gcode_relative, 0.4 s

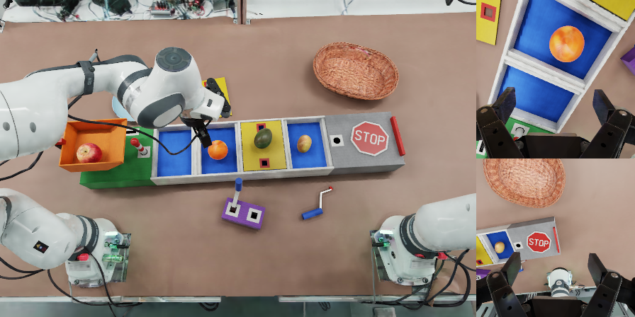R 529 -562 483, -11 0 -99, -12 -99 1, 85. L 301 145 227, 1 0 -100, -88 -47 -1, 85. Camera -80 9 1036, 34 2 -94, -1 -100 -2

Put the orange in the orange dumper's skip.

T1 G91 G1 X0.0 Y0.0 Z0.0 A0.0 B0.0 C0.0 S85.4
T2 G91 G1 X1.5 Y-14.0 Z-24.3 A-0.1 B-0.1 C-5.4 S85.4
